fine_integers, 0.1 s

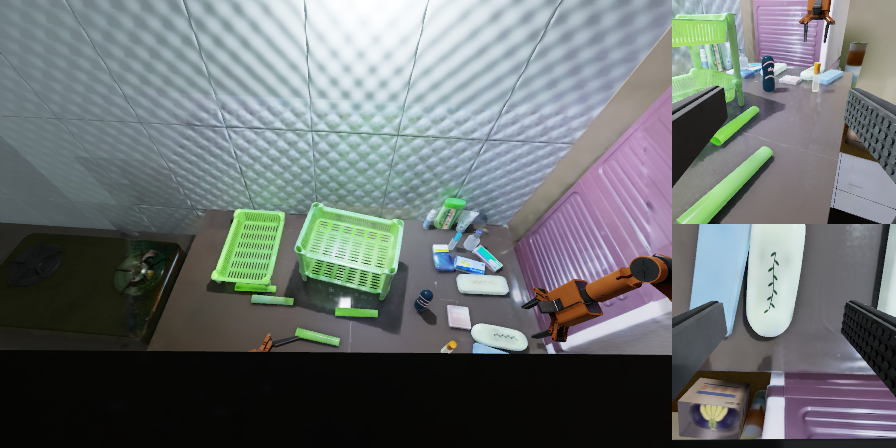R 312 -542 130, 0 15 -99, 100 -4 0, 72. L 223 84 147, 33 -94 -11, -94 -33 0, 73. Base. Camera 57 0 944, 59 0 -81, 1 -100 0
31206,-54151,12978,-21925,-20967,-1573,7250,22303,8357,14682,15448,-11032,13859,7260,0,0,0

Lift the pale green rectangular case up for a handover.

31217,-54128,12984,-21912,-20965,-1576,7250,22305,8352,14692,15431,-11050,13878,7260,976,276,21
